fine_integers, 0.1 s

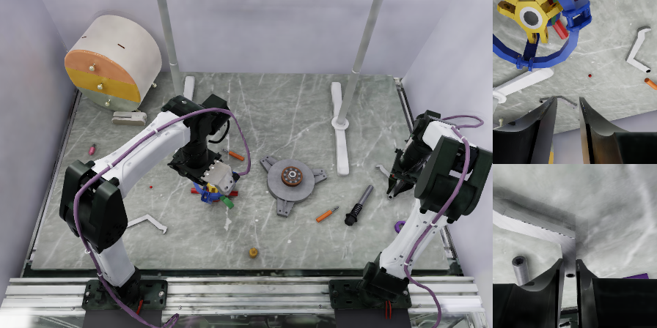R 292 -427 22, -3 1 -100, -45 -89 1, 13. L 277 159 155, 0 0 -100, -84 54 0, 26. Camera -175 42 954, 51 -4 -86, -1 -100 4
29221,-42737,2224,-30540,7290,523,1270,27682,15884,15487,15028,-27575,-58,2583

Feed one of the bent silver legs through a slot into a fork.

29290,-40270,5824,-30317,7005,-1371,0,25268,19776,17597,14656,-27689,-224,2624
